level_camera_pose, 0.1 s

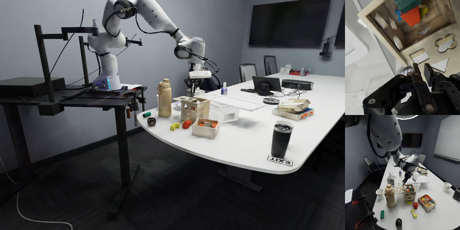R 137 298 1380, -4 95 32, -98 2 -18, 16. Camera 490, 0 32 95, 100 0 0
R534574595496595532402502482016

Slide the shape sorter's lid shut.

R526573602501598522400500501000
